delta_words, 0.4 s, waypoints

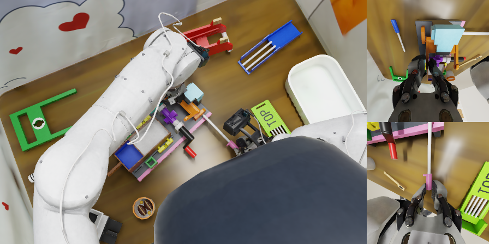R 155 969 135, -47 87 15, 70 26 67, 13. L -35 900 270, -4 100 -4, 70 0 -71, 7. Camera 1030, 0 98 21, 100 0 0

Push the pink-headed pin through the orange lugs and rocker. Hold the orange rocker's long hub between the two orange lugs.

R close 13 L right 4 down 5 away 8 tipleft 1 close 7
